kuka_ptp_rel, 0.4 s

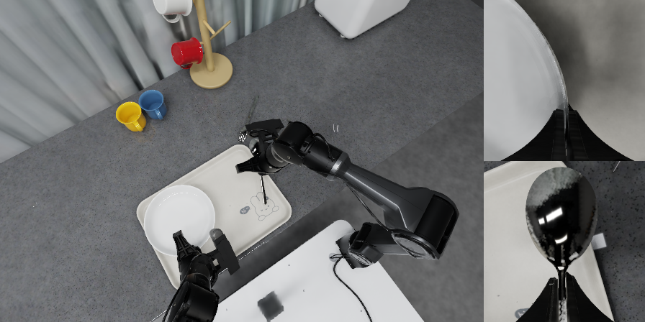R joints 23 87 -77 3 71 40, 315 -172 92, 22 12 -97, -29 -94 -18, 4. L joints -55 80 -58 22 52 33, 238 92 68, 49 -3 -87, -86 12 -49, 4. Camera 151 -4 756, 29 -19 -94, -56 -83 -1

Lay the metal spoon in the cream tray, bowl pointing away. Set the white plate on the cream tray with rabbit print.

R: PTP_REL {A1 3.12, A2 3.16, A3 2.09, A4 -0.67, A5 0.17, A6 -6.73}
R: GRIP(0.0)
L: PTP_REL {A1 -4.26, A2 2.11, A3 3.14, A4 0.44, A5 -6.58, A6 1.20}
L: GRIP(0.0)
